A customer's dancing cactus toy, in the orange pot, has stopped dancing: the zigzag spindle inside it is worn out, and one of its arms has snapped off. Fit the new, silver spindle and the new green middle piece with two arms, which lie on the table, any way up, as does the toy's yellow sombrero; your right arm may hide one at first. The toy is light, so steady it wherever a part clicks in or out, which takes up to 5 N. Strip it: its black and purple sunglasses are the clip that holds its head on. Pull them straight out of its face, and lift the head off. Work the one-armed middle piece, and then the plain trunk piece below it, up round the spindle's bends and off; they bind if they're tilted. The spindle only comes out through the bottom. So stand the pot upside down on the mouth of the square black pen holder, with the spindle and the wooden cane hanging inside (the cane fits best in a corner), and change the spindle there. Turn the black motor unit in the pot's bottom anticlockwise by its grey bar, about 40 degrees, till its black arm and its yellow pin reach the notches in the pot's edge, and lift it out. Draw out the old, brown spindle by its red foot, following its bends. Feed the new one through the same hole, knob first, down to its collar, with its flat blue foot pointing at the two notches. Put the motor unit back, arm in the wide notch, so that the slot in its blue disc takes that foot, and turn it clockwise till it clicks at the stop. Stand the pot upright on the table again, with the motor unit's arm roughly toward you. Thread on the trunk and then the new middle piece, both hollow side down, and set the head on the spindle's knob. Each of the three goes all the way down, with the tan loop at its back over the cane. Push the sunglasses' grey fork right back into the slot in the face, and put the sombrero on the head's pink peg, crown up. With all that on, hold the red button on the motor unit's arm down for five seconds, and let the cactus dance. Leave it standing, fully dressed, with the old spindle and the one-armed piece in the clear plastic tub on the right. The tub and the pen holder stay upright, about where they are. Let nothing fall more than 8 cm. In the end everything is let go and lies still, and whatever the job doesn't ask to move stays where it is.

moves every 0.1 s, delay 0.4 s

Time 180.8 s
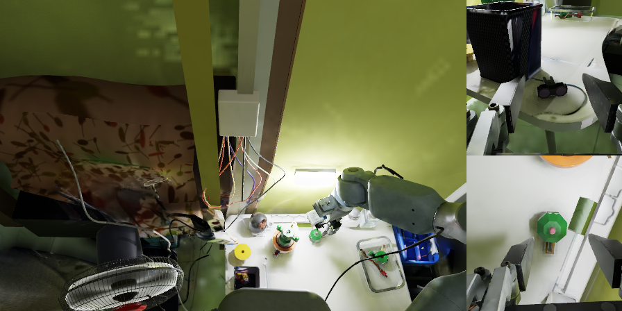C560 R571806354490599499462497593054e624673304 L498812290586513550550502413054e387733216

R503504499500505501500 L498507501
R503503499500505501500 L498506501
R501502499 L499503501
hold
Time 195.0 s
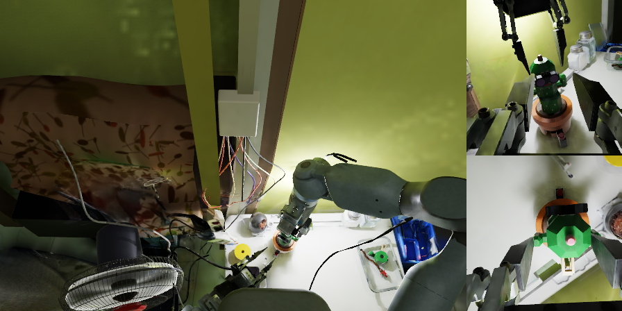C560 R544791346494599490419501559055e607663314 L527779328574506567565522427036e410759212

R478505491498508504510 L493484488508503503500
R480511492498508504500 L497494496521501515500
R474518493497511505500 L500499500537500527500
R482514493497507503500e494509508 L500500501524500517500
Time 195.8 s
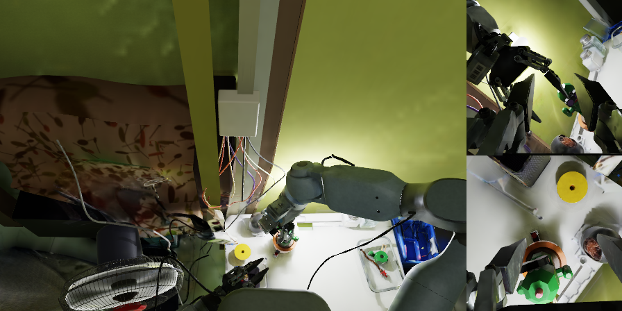C560 R526789341479597488440497580069e607665315 L523765316580497560539578451036e398746210

R483521500498509504500 L500500501529500521500
R484521497497507503500 L500501501525500519500
R490511499499504502500 L500500501514500510500
R491508501500503502500 L500499500511500508500
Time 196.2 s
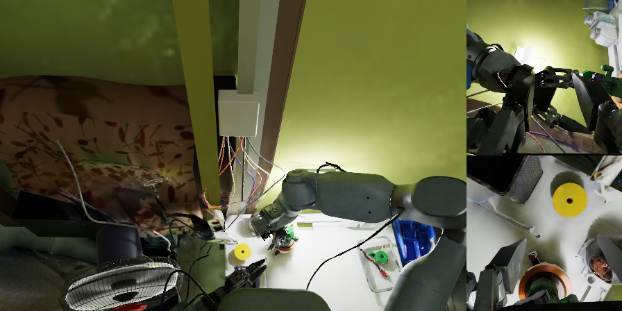C560 R520798341474596488450497587069e605672318 L523765316581498559510599490036e397746210

R491509500499504502500 L500499501514500510500
R492510498498504501500 L500499501513500509500
R493507500499503501500 L500499501511500507500
R493505501500502502500 L501500501509500506500
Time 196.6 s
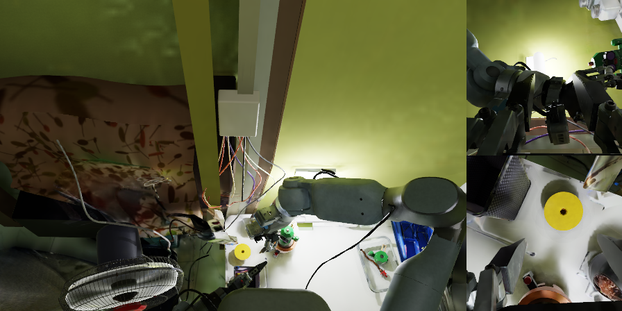C560 R516804340470595488456498590069e604677320 L524766315581500559490598514036e396745212

R494505500500502502500 L500500501507500505500
R494504500499502501500 L500500501507500505500
R495504501499502501500 L500500501507500505500
R495504501 L500500501507499505500
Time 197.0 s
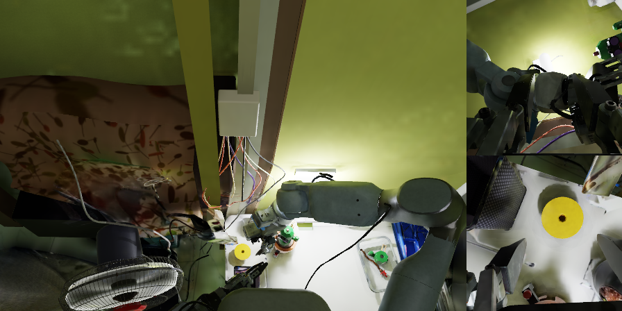C560 R514808339468594488461499592069e604681322 L524766315581500559477592533036e395745213

R496503500500502501500 L500501501505499504500
R496500500 L500500500520500515500
R498499500 L500500501538500528500
R498498500 L500499501543500531500
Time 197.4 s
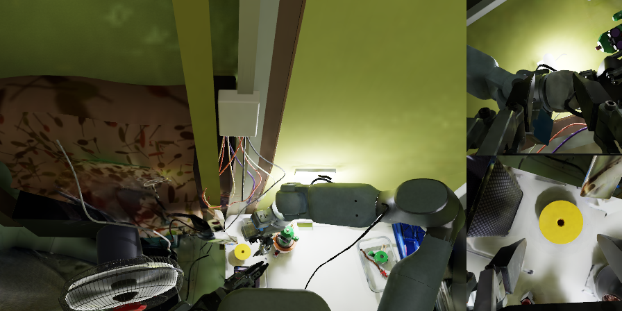C560 R513810339467593487463500593069e603683322 L524767315581500559471587540036e395745214

R498498500 L500499500543500531500
R498498500 L500500501524500517500
L500500501505500503500
hold
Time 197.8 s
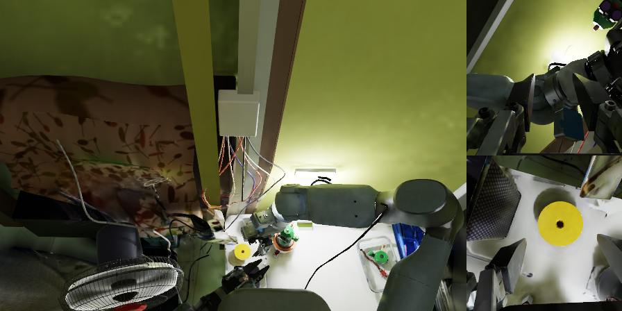C560 R512811339466593488465499594069e603684322 L524768315580502559446544572036e394744215

hold
hold
R495511500
R491522498
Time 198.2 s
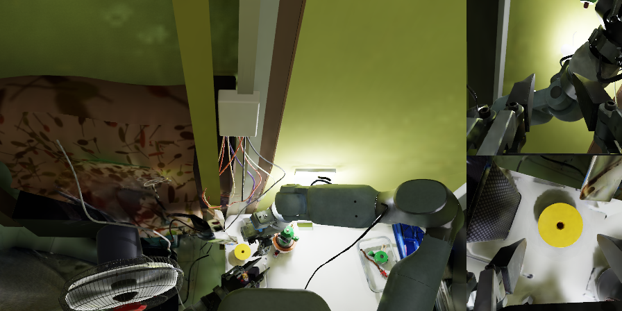C560 R512811339466593488465499594069e603685322 L524769315580502560441519578036e393744216

R491525495
R493522497
R495516499
R497512499
R499506500
R500503499
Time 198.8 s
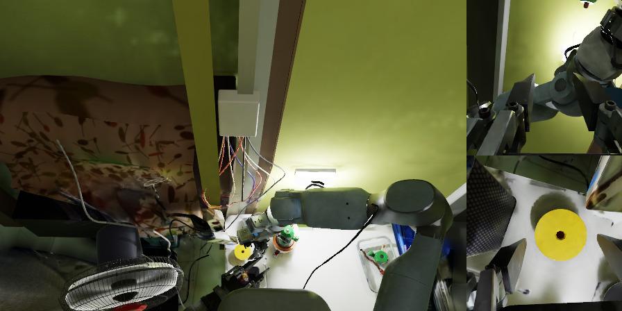C560 R508818338465593488465499594069e600689324 L524769315580502560441519578036e393744216

R500501500500499500479
R500501499500499500479
R500502499500499500486
R501502499500500500494
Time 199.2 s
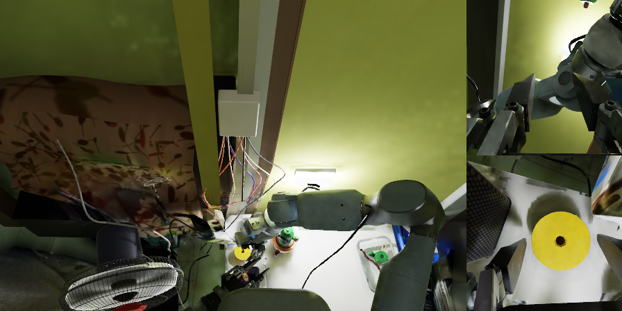C560 R507821338466593488465499594069e598692325 L524769315580502560441519578036e393744216

R501501499499500499494
R501501499499500499494
R503486500500500500504
R506471501
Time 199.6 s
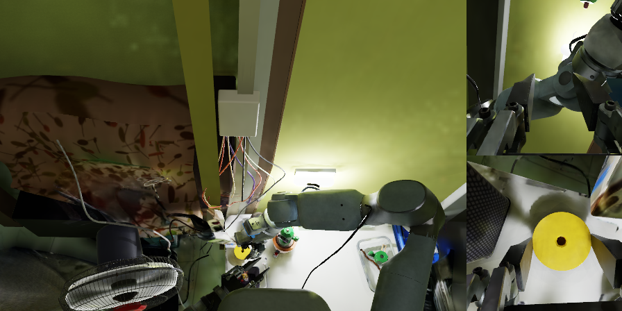C560 R507821338465593488464499593056e598692325 L524769315580502560441519578036e393744216

R503477503
R498490502
R499498498
hold
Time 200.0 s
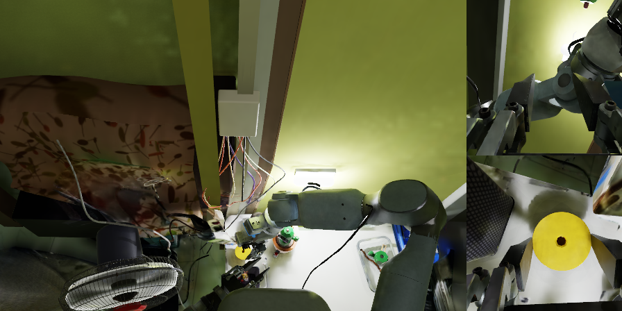C560 R509816337466593487465500594056e599690325 L524769315580502560441519578036e393744216

hold
hold
hold
hold
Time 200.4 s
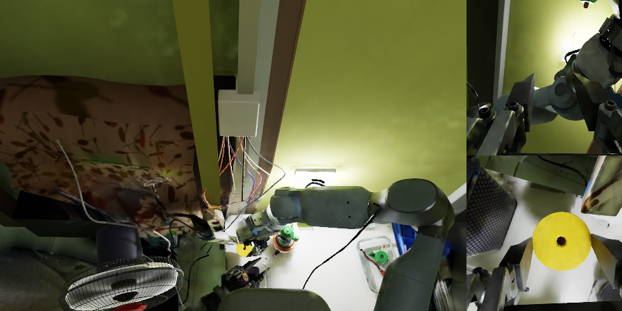C560 R508814338466593488464499593056e601686323 L524769315580502560441519578036e393744216

R505481498499499500500
R510462495498499500500
R514454496498499501500
R517456493497498501500
R521459492496497501500
R524460491495497501500
R527462491495498501500
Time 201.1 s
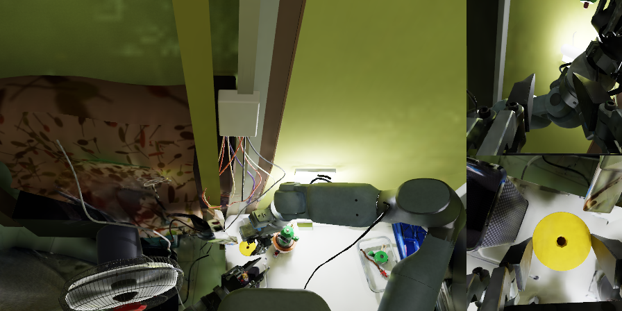C560 R512802336466593484463502593056e606679320 L524769315580502560441519578036e393744216

R527462491495497501500
R522463487494497501500e513480481
R516465485493497502500
R508467480491495502500
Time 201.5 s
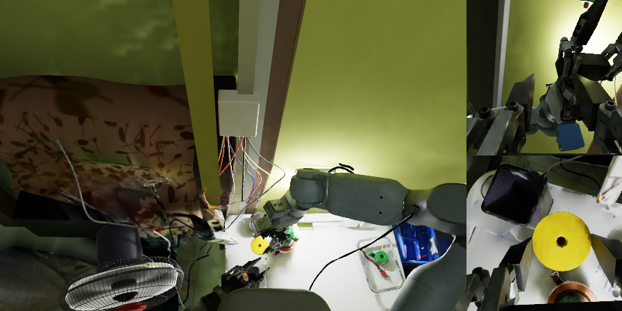C560 R521787333466591477460508591056e613671313 L524769315580502560441519578036e393744216

R502468477489494502500
R499481488494497502500
R499495500
hold
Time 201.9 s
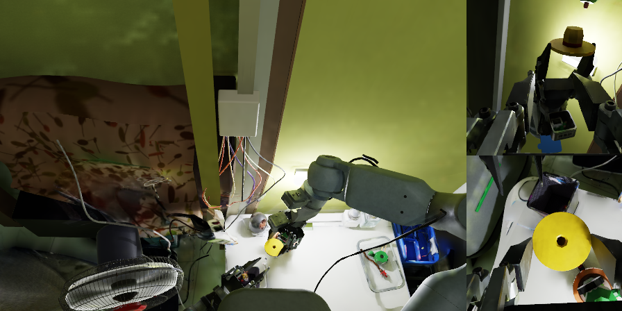C560 R529771325466586463454519587056e619664306 L524769315580502560441519578036e393744216

hold
hold
L508500505
L514500510
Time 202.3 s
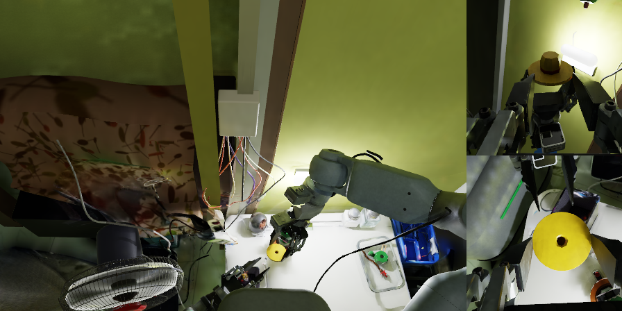C560 R529766321465584458452523585056e619663305 L524769315580502560441519578036e394745216

L514499510
L508500505e502508511
L507501504e499505513
L508501505
L507500505
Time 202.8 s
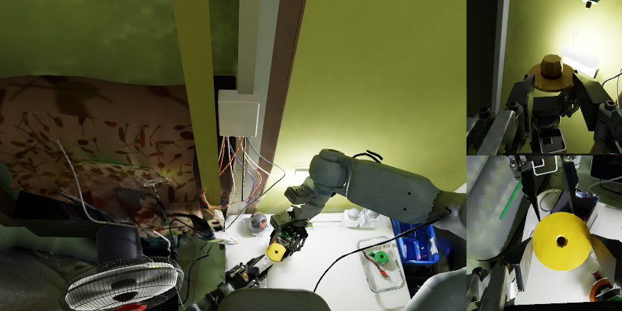C560 R529766322465584458452523585056e619663305 L528768318580502560441520578036e396749218

L506500505
L505501504
L505501504e499503512
L506501504e497503515
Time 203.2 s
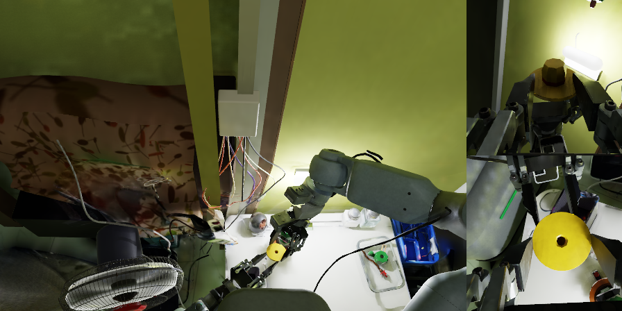C560 R529766322465584458452523585056e619663305 L531768320580502560441520579036e398753221

L505500502
L502501501
hold
L500501500500500501464
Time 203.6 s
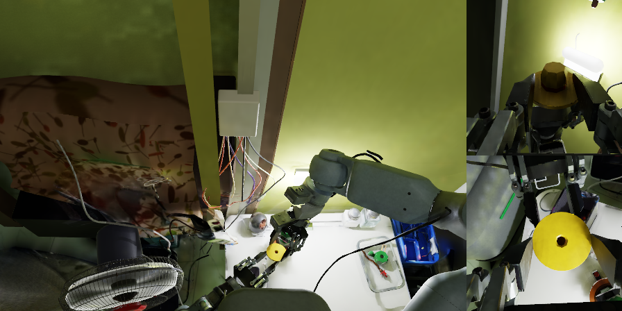C560 R529766322465584458452523585056e619663305 L533768322580502560441519578036e399755223

L500500500500500501464
L500500500500500500476
L500500500500500500476
L500499500500500500476
